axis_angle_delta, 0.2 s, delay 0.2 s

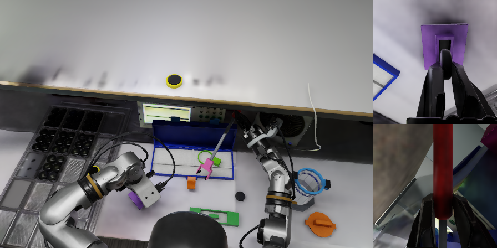R 463 -102 203, 79 58 18, 47 -39 -80, 18. L 252 174 57, -1 -1 -100, -73 68 0, 9. Camera -23 10 820, 57 5 -82, 10 -99 1

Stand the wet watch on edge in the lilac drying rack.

right position: 0.0 0.0 0.0; rotation: 0.28 0.61 0.74 0.1; gripper: 0.0
left position: 0.0 0.2 -0.4; rotation: 0.04 0.12 0.99 0.9; gripper: 0.0
